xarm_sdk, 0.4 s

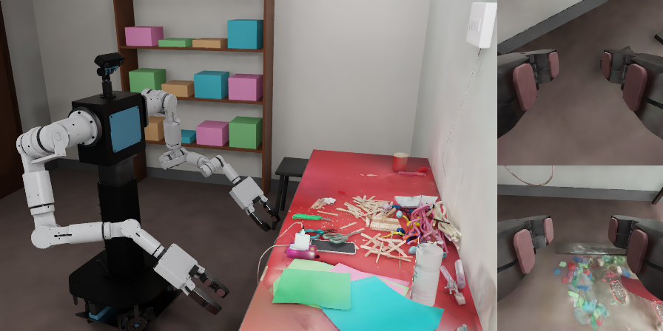R 726 -352 -211, 79 12 -60, 15 -99 0, 94. L 669 389 -253, 73 -9 -68, -32 -92 -22, 75. Base. Camera 1377 -1638 866, -36 87 -34, 92 39 0
right.set_servo_cartesian([726.3, -351.7, -210.7, -179.7, -52.8, 8.2])
right.set_gripper_position(788)
left.set_servo_cartesian([669.2, 389.1, -252.6, -162.1, -44.2, -31.5])
left.set_gripper_position(624)
base.move(0.0, 0.0, 0.0)

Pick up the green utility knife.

right.set_servo_cartesian([727.5, -288.5, -172.5, -180.2, -53.6, 9.8])
right.set_gripper_position(738)
left.set_servo_cartesian([680.7, 350.3, -207.4, -152.4, -39.9, -51.5])
left.set_gripper_position(516)
